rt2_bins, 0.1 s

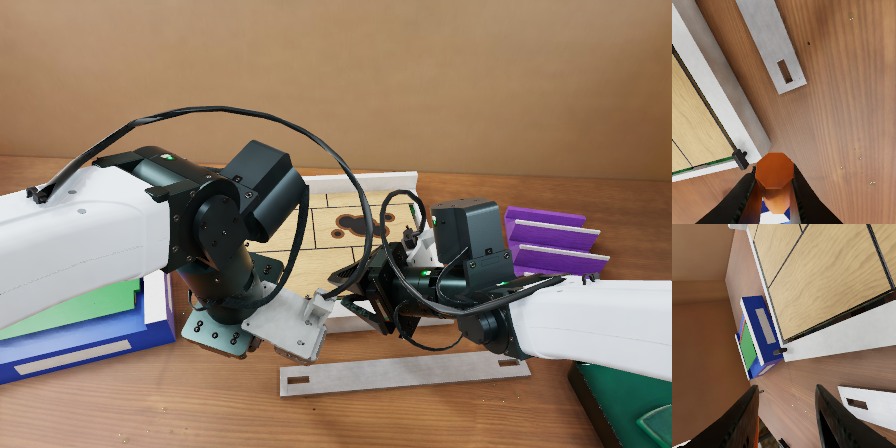R 347 -5 126, 39 77 -50, -22 -45 -87, 39. L 265 100 147, 22 -7 -97, -93 29 -23, 17. Camera -19 8 590, 72 0 -69, 3 -100 3

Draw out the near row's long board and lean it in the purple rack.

0 128 128 128 128 128 128 151 134 129 133 114 131 132 250
